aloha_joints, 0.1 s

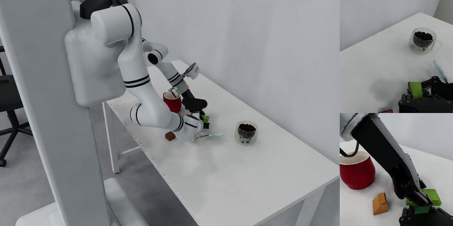R joints 5 117 -108 -54 107 28 -104, 392 -111 17, 63 54 -56, 66 -75 1, 31. L joints -56 -121 139 54 -37 -32 -21, 398 -103 60, 37 -46 -81, -76 -65 2, 30. Camera -294 -915 780, 45 70 -56, 84 -55 0
[-0.975, -2.119, 2.423, 0.945, -0.639, -0.560, -0.374, 0.49, 0.087, 2.043, -1.880, -0.941, 1.860, 0.486, -1.809, 0.51]

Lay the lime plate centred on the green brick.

[-0.969, -2.117, 2.427, 0.946, -0.638, -0.557, -0.373, 0.68, 0.087, 2.044, -1.880, -0.940, 1.860, 0.488, -1.811, 0.30]
